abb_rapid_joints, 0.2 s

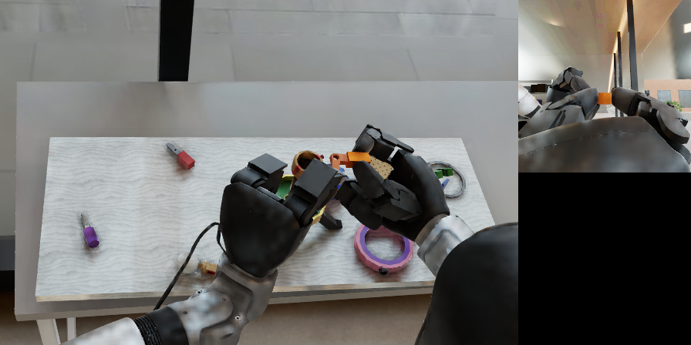R joints -29 -45 48 -21 79 -5 -33, 297 -10 249, -2 82 57, 100 3 -1, 12, tips -18 90 121, -16 110 114, -53 60 56. L joints -27 45 -62 -25 34 25 76, 274 19 249, 71 -70 0, -7 -7 100, 14, tips 1 71 126, 0 92 129, 42 40 58. Camera -135 202 780, 61 -16 -78, -8 -99 14
T_ROB_R: MoveAbsJ [-29.0,-44.7,47.9,-20.7,79.0,-5.1,-32.6], vmax, fine, tool0;
T_ROB_R: g_MoveTo 11.7;
T_ROB_R: Set_thumb [-18.1,90.4,121.0];
T_ROB_R: Set_index [-16.4,109.6,113.5];
T_ROB_R: Set_middle [-53.4,59.9,56.5];
T_ROB_L: MoveAbsJ [-27.4,45.0,-61.6,-25.0,33.8,24.8,75.6], vmax, fine, tool0;
T_ROB_L: g_MoveTo 13.8;
T_ROB_L: Set_thumb [1.2,71.3,125.9];
T_ROB_L: Set_index [0.1,91.7,128.5];
T_ROB_L: Set_middle [42.3,40.4,58.4];

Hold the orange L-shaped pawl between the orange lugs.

T_ROB_R: g_MoveTo 0.0;
T_ROB_R: Set_thumb [-18.1,90.3,121.0];
T_ROB_R: Set_middle [-53.3,59.9,56.4];
T_ROB_L: MoveAbsJ [-25.3,47.0,-60.2,-27.4,34.9,23.9,75.4], vmax, fine, tool0;
T_ROB_L: g_MoveTo 20.9;
T_ROB_L: Set_index [0.2,92.1,128.7];
